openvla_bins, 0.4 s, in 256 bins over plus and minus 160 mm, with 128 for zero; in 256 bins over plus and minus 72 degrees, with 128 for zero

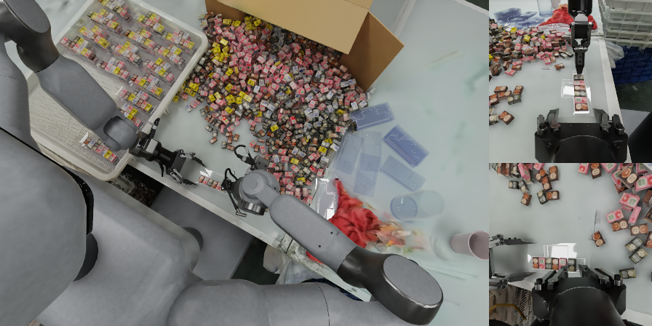R -61 87 994, -34 8 94, 86 42 28, 20. L -151 42 1017, 71 43 55, -38 90 -21, 66. Camera 1007, 0 -24 -97

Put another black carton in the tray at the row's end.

124 127 128 128 128 128 58 128 128 128 128 128 128 178
